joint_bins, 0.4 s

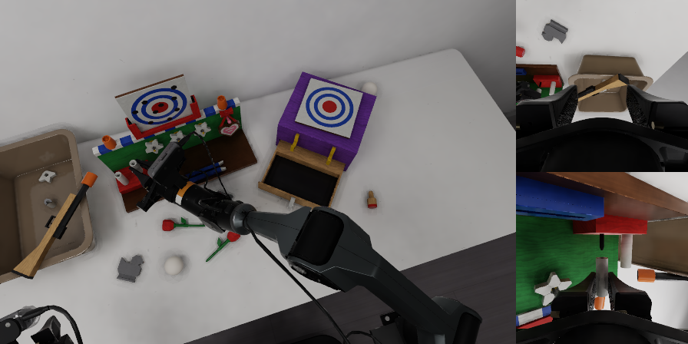R joints 44 147 -99 4 -36 -4, 491 162 91, 74 66 -15, -67 75 0, 15. L joints 13 41 -30 -3 46 2, 199 331 209, 61 12 -79, -17 99 2, 55. Camera 130 -7 767, 37 -11 -92, -30 -96 0

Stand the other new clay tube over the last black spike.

128 128 129 127 127 128 18 128 128 128 128 128 128 143
